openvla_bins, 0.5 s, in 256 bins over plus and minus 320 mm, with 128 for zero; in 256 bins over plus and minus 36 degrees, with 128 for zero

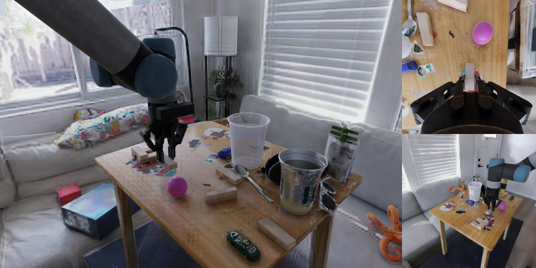R -96 57 723, 1 92 38, -82 23 -53, 23. Camera 388, -2 -92 -39

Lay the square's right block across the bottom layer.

127 127 129 128 128 128 1
